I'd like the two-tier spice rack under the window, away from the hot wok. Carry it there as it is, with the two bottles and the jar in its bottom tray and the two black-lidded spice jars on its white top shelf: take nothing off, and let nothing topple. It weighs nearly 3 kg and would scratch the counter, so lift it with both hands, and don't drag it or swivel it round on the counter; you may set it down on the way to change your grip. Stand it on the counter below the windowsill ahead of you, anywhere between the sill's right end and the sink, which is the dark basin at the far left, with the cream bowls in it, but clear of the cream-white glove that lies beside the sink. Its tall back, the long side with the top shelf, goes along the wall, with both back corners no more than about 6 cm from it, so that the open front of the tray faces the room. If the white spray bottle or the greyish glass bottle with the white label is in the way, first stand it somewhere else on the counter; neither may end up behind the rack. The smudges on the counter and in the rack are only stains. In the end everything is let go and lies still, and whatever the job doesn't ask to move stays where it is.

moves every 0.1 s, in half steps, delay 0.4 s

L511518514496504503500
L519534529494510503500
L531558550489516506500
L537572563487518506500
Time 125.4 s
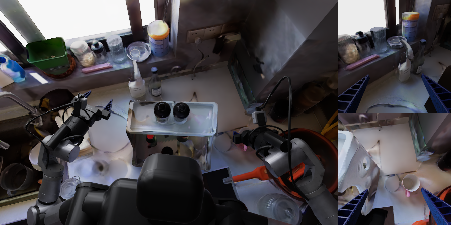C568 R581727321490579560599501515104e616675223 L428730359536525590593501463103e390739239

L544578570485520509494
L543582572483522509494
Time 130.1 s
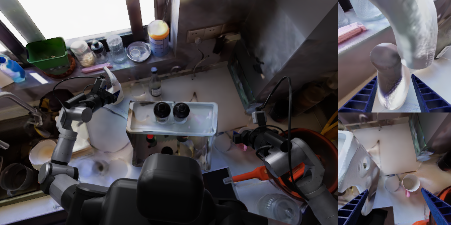C568 R581727321490579560599501515104e616675223 L427772389538553576590499456064e394735272

L415490466504478499490
L450510480504488499490
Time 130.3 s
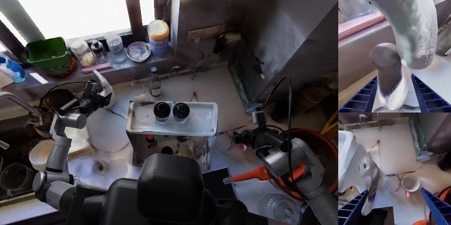C568 R581727321490579560599501515104e616675223 L417772385530553579594499465064e390735264

L485528492
L502532500
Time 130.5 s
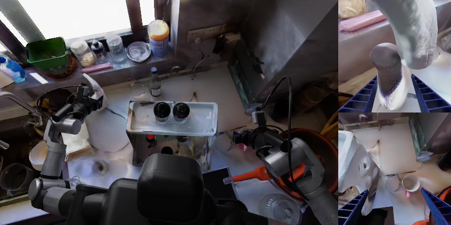C568 R581727321490579560599501515104e616675223 L406772380522553582597499474064e388735258

L502522500
L505506503
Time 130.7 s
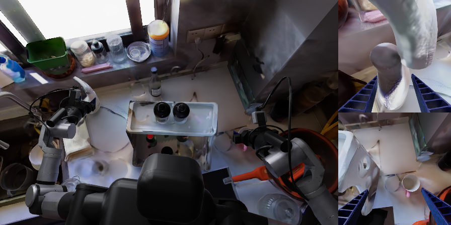C568 R581727321490579560599501515104e616675223 L398772377517552583598500480064e387735254

L506504501
L506504499
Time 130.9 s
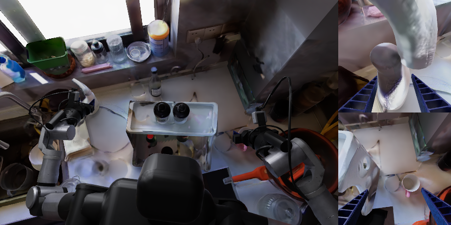C568 R581727321490579560599501515104e616675223 L396775376516552584598500481064e388736253

L508504499
L508504499
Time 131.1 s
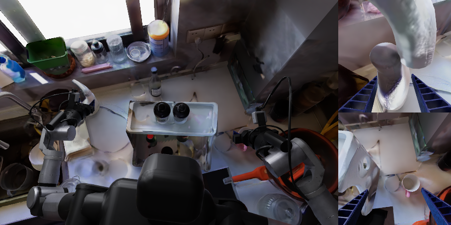C568 R581727321490579560599501515104e616675223 L396777376516551584598500481064e388736252

L506504499
L506504499
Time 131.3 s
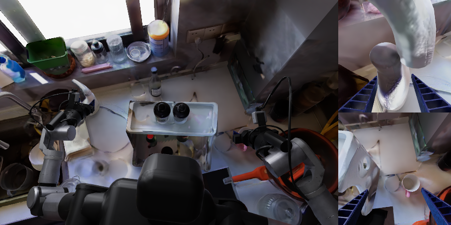C568 R581727321490579560599501515104e616675223 L396777377516551584598500481064e388736253

L506504499
L504504499
L504504497
L502502498
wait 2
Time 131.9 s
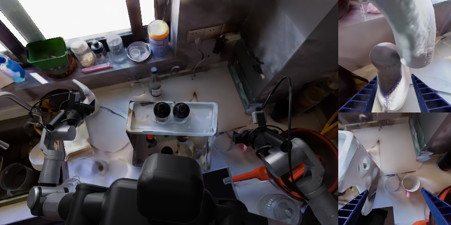C568 R581727321490579560599501515104e616675223 L396777377516551585598500481064e388737253

L502502498500498500537
L500502498500498500537
L500500500500500500530
L495490505502500502510
